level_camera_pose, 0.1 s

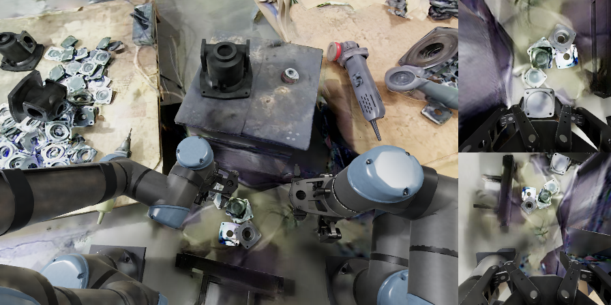R 204 611 99, 0 100 -1, 4 1 100, 88. L -83 767 198, 0 100 -1, -36 -1 -93, 68. Camera 871, -2 92 40, 100 2 0
R551653275500600499504501600088 L479692300500600499464499407068

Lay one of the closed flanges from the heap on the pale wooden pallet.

R551653275500600500504500600088 L458674304500600500499500400044
